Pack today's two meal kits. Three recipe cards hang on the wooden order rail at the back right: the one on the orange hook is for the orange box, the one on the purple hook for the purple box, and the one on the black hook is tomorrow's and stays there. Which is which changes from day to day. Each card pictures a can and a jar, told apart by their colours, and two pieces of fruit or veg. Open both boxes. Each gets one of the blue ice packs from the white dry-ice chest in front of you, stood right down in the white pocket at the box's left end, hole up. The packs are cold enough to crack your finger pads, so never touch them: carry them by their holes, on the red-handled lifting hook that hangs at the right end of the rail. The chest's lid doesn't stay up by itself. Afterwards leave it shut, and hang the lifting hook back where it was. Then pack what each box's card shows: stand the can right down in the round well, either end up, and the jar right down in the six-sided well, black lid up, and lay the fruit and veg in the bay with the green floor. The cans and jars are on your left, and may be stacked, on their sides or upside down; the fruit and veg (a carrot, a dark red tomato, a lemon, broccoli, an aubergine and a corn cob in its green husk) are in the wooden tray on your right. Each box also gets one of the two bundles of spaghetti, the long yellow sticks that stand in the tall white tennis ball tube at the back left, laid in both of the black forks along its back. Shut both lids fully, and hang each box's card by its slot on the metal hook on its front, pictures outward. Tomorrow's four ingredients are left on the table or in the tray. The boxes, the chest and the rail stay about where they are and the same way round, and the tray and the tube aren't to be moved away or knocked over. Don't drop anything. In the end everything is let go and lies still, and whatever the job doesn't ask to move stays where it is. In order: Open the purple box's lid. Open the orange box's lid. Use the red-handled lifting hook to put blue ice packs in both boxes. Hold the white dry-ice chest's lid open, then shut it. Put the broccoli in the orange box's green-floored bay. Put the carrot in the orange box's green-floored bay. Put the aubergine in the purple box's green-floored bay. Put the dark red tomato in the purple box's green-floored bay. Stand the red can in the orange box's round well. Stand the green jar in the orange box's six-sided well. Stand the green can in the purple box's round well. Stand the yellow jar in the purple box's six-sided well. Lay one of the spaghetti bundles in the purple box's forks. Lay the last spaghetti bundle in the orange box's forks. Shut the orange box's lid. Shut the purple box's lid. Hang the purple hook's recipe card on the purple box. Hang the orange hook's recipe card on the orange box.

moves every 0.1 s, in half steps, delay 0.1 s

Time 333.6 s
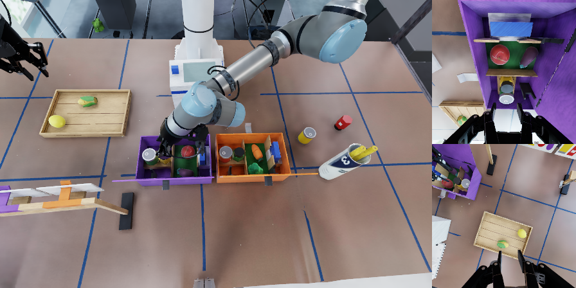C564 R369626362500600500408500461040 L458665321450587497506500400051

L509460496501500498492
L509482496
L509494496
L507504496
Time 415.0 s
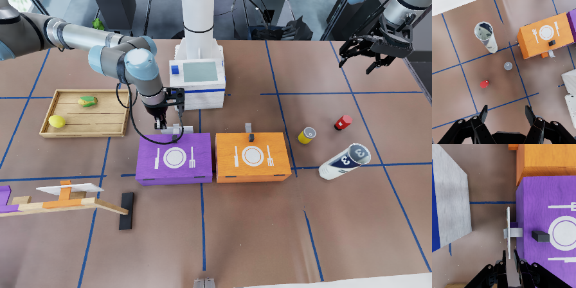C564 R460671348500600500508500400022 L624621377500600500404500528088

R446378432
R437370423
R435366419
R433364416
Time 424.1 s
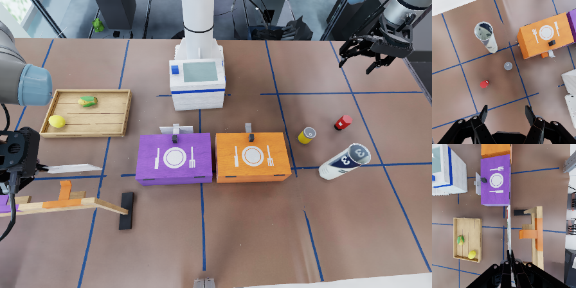C564 R403623286498598518511518402004 L624621377500600500404500528088

R504494499
R502496499
hold
hold
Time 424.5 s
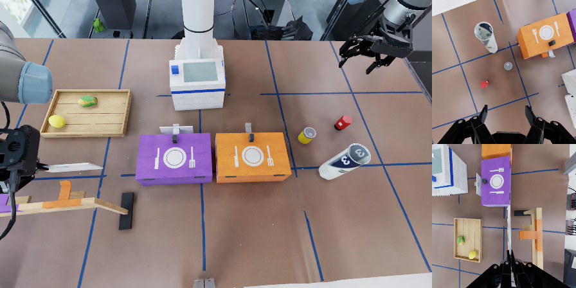C564 R404622286498598518511518402004 L624621377500600500404500528088

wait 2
R512506503499500502497
R545518516500498506497
R598536536499498510497
R661558565498496516497
R722574600495496517497
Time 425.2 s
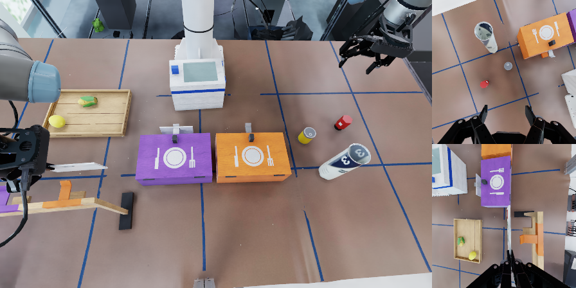C564 R408623287496598517511518402004 L624621377500600500404500528088

R688562587494496515497
R726568616492496514497
R759572649488498513497
R713558627491498510497
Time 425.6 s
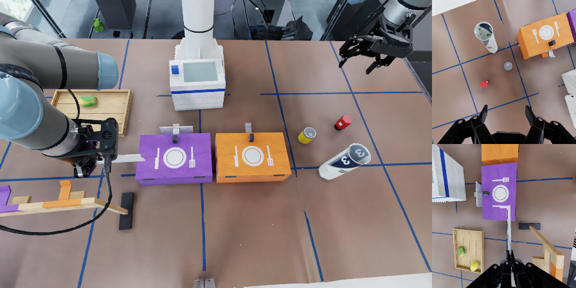C564 R433631298489598515512516402004 L624621377500600500404500528088

R744560664488500507497
R682542627491500504497
R713542664487500501497
R660530629492500500497
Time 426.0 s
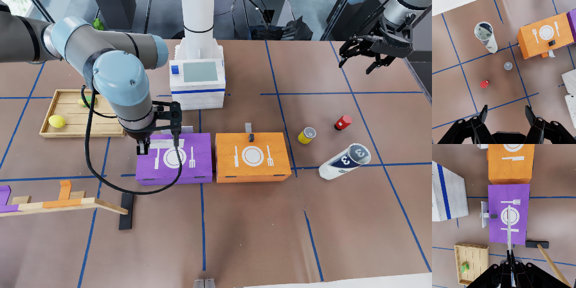C564 R460638315485598510512512401004 L624621377500600500404500528088

R695528669489502495497
R716522702487504493497
R677516669489504493497
R682508687490504489497
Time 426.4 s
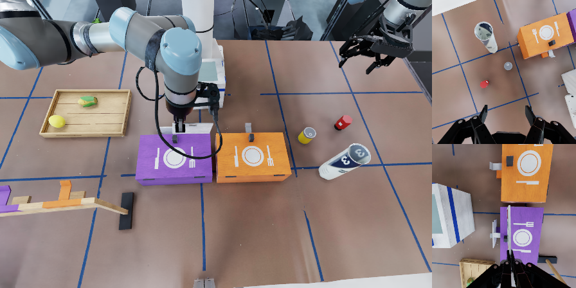C564 R483642334486599506511507401004 L624621377500600500404500528088

R670500686493506488497
R655496680493506488497
R624494649495506488497
R582494604496504491497
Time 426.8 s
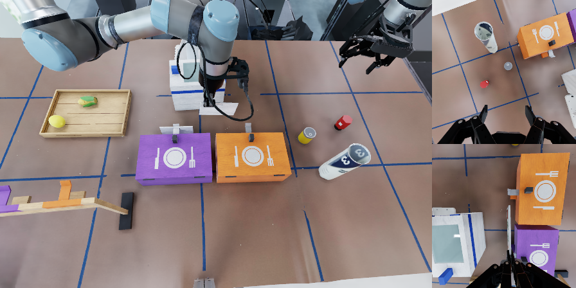C564 R503642355490600502509503400004 L624621377500600500404500528088

R549496565499502496497
R526498536
R514500518
R506500510
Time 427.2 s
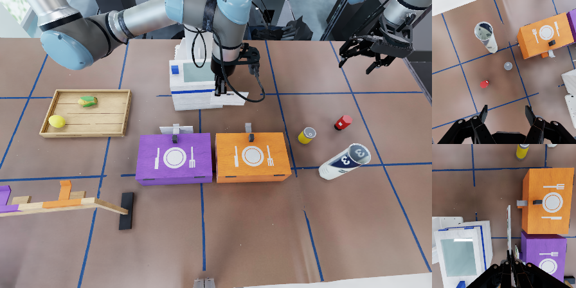C564 R511641364493600501508502400004 L624621377500600500404500528088

R502502507
R501502504
hold
hold
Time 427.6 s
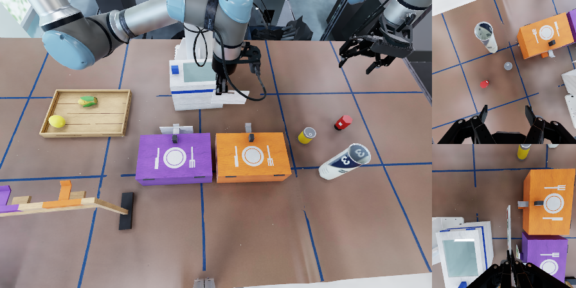C564 R512641365493600502508502400004 L624621377500600500404500528088

hold
R512514495499500498497
R541554484499502496497
R579606473498504493497
R611660465498504491497
R621696464497506489497
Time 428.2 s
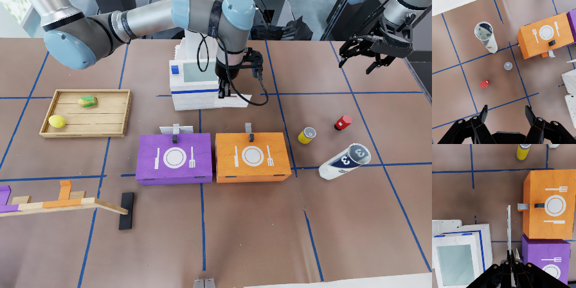C564 R516647364494600501507502400004 L624621377500600500404500528088

R614702468497506489497
R587672475498504491497
R558622484498504493497
R533574492
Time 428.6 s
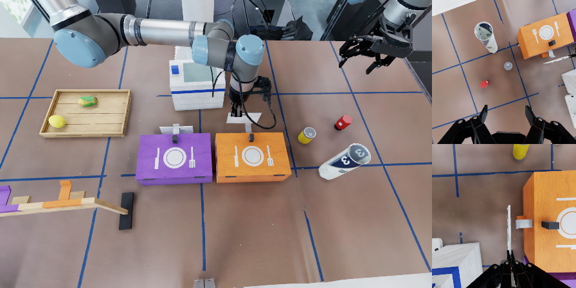C564 R530670360498600500505500400004 L624621377500600500404500528088

R518538496
R509518498
R504508499
hold
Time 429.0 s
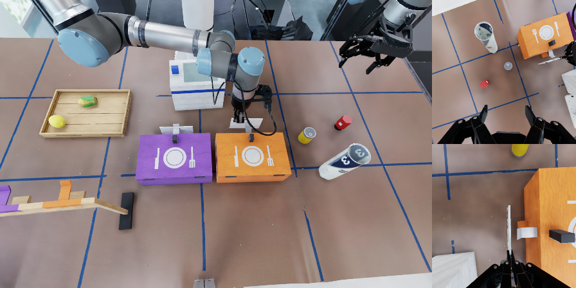C564 R532677360500600500504500400004 L624621377500600500404500528088

hold
hold
hold
hold
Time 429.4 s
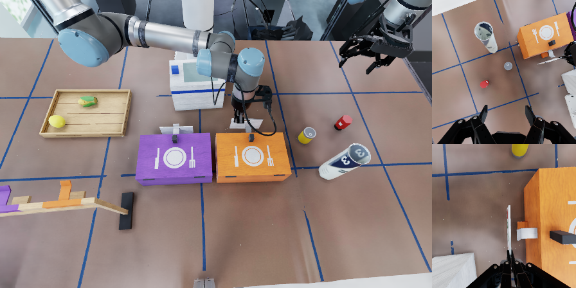C564 R533677359500600500504500400004 L624621377500600500404500528088

R501498498
R501496496
R502496494
R502496492500498500497
R501498490
R501498490
R501498490
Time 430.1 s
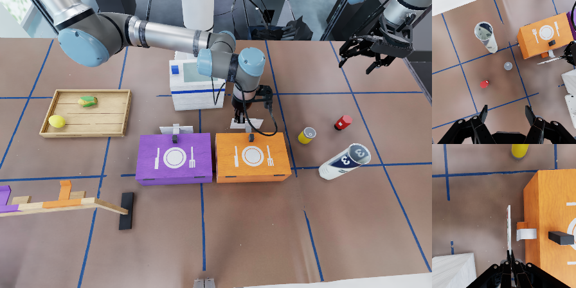C564 R533677359500600500505500400004 L624621377500600500404500528088

R501498490
R501498490500498500497
R501498490
R503498490
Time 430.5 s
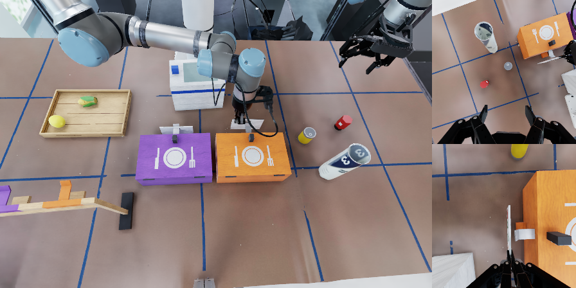C564 R533677358500600500505500400004 L624621377500600500404500528088

R503498490
R503498490
R501498490
R501498490
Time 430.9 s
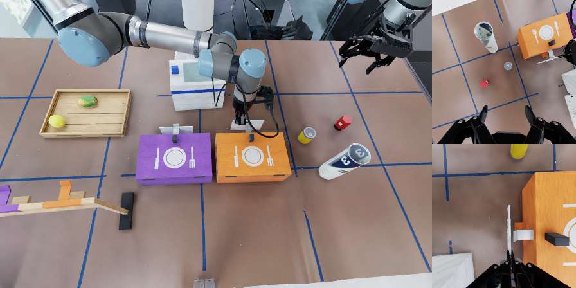C564 R534676357500600500506500400004 L624621377500600500404500528088

R500498492
R500500492
R500500492
R501500490
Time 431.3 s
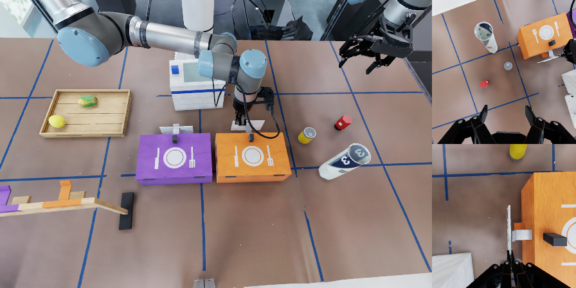C564 R534676357500600500506500400004 L624621377500600500404500528088

R500500492
R500500492
R500500494
R498500493
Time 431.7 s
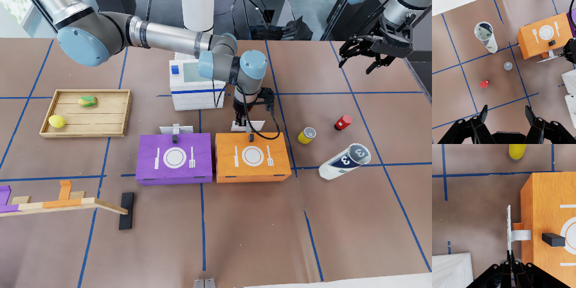C564 R534676356500600500506500400004 L624621377500600500404500528088

R495500495
R493500494
R494500492
R494500492
R494502492
R496504491
R497504489
R500500500
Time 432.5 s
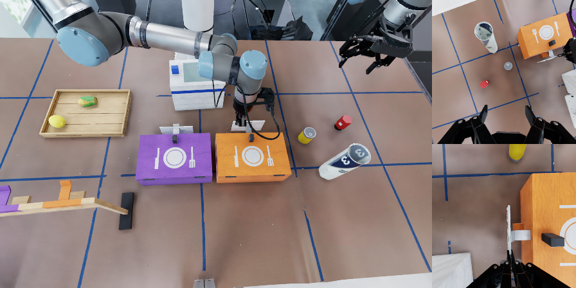C564 R534676356500600500506500400004 L624621377500600500404500528088

R500500500
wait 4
R501498502
R501498504
R498498506
R498498508
R496500507
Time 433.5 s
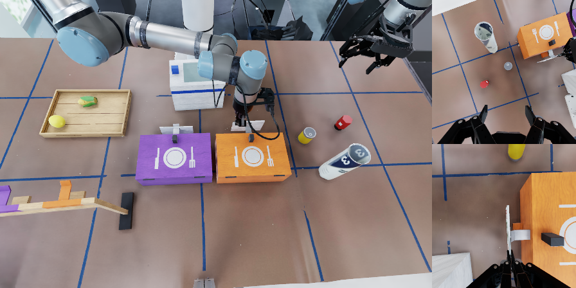C564 R534676356500600499506499400004 L624621377500600500404500528088

R494502507
R493504502
R494506500
R497506497
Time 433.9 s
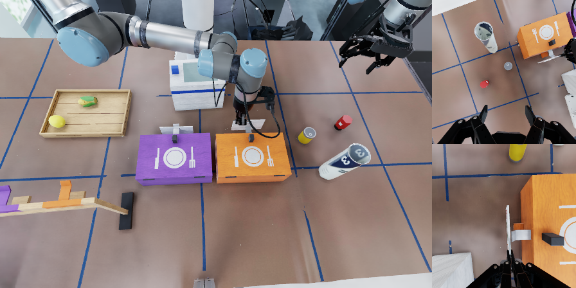C564 R534675356500600499506499400004 L624621377500600500404500528088

R497506497
R497506495
R498504493
R500502492
R500502492
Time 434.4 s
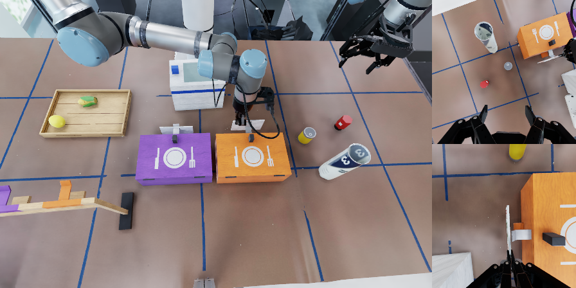C564 R534676356500600500506500400004 L624621377500600500404500528088

R500500492
R502500492
R500498494
R498498493
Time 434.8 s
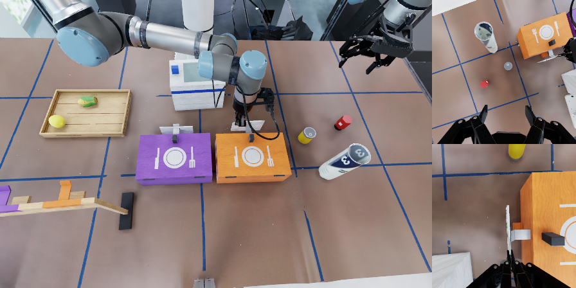C564 R534676355500600500506500400004 L624621377500600500404500528088

R497498495
R497500495
R497500497
R499502498
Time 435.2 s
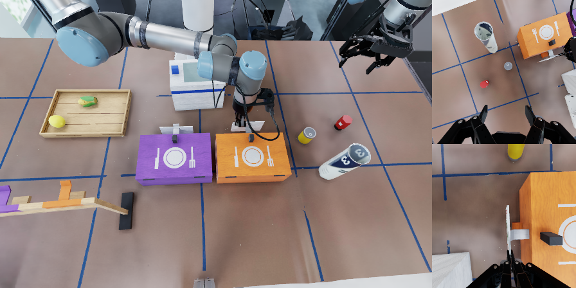C564 R534676355500600500506500400004 L624621377500600500404500528088

R501502498
R501504496
R500506494
R500506494
R502504494
R502504494
R502504494
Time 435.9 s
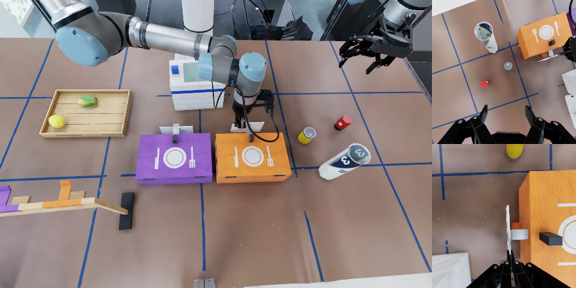C564 R533677354500600500506500400004 L624621377500600500404500528088

R502504494
R502504494
R502504494
R502504494
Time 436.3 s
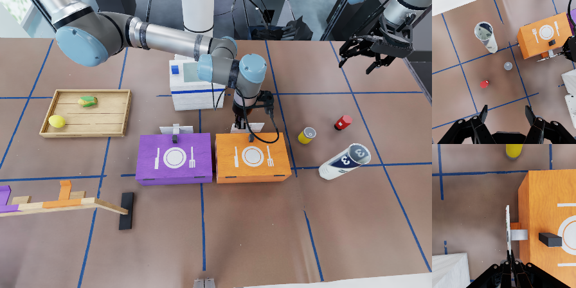C564 R534677353500600500506500400004 L624621377500600500404500528088

R502504494
R502504494
R502504494
R502504494
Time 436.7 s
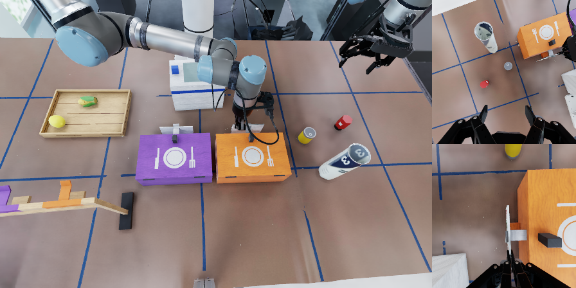C564 R534678353500600500506500400004 L624621377500600500404500528088

R502504494
R501502496
hold
hold
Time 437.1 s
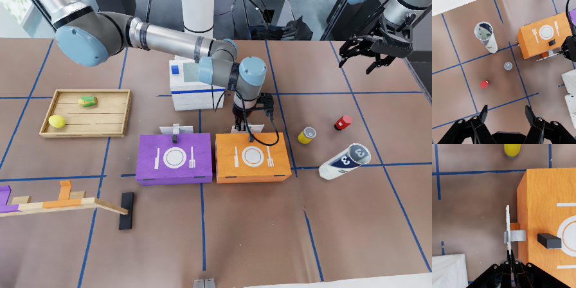C564 R534678352500600500506500400004 L624621377500600500404500528088

hold
hold
R500498500500498500518
R500498500500498500518
R500498500500498500518
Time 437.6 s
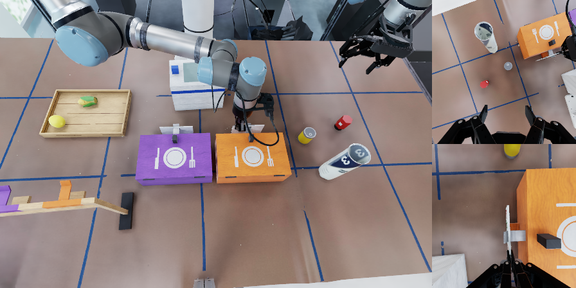C564 R534678352500600500506500400004 L624621377500600500404500528088

R500498500500500500518
R500496500500500500513
hold
R500474500
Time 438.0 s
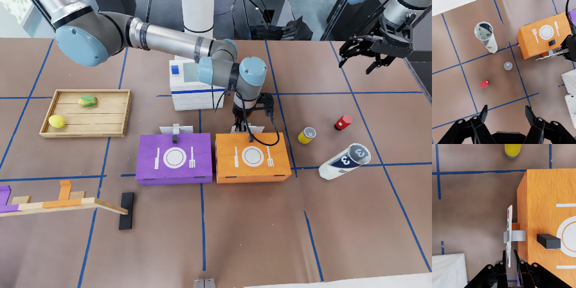C564 R534678352500600500507500400022 L624621377500600500404500528088

R500452500
R499432504
R500418506
R498394514500500500540
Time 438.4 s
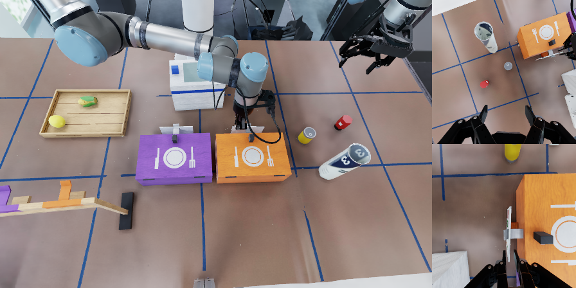C564 R534673352500600500506500400022 L624621377500600500404500528088

R498374522500500500540
R499358529500500500540
R498348532500500500540
R497382526500500500540
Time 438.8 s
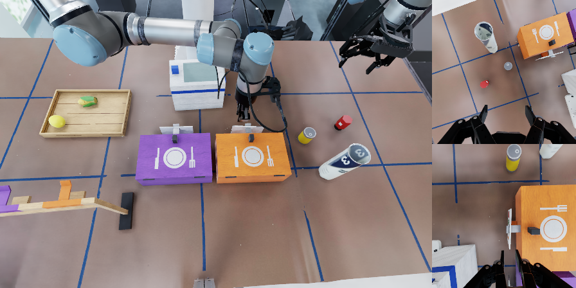C564 R534659354500600500506500400036 L624621377500600500404500528088

R497420518500500500540
R497454510500500500530
R498478506500500500526
R499490502500500500523
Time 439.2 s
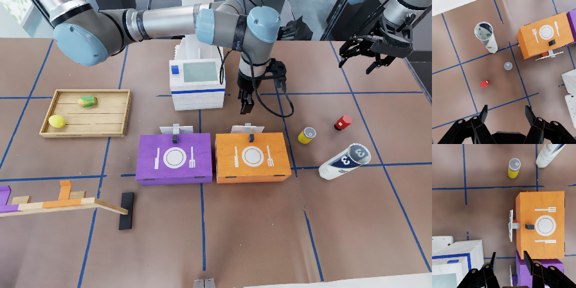C564 R533647357500600500506500400070 L624621377500600500404500528088

R499496502500500500512
hold
hold
hold
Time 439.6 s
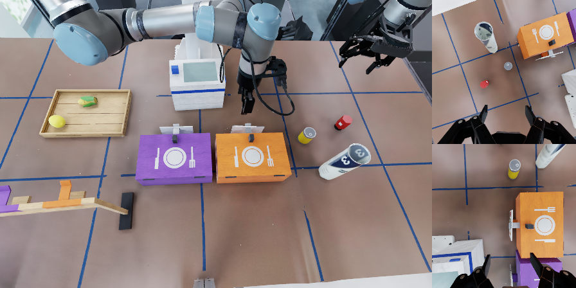C564 R533646357500600500506500400088 L624621377500600500404500528088

hold
hold
hold
hold
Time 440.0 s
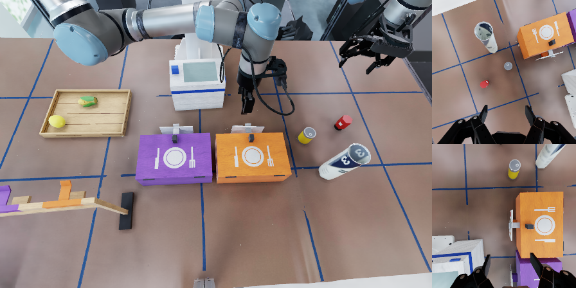C564 R533646357500600500506500400088 L624621377500600500404500528088

hold
hold
hold
hold
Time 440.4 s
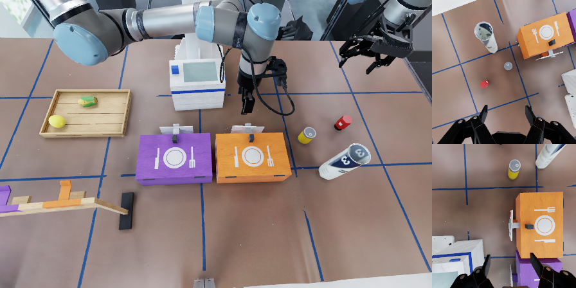C564 R533646357500600500506500400088 L624621377500600500404500528088

hold
hold
hold
hold
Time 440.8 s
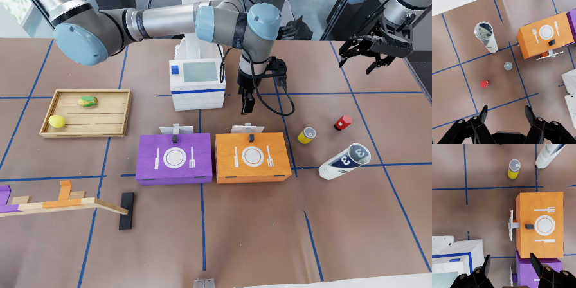C564 R533646357500600500506500400088 L624621377500600500404500528088

done
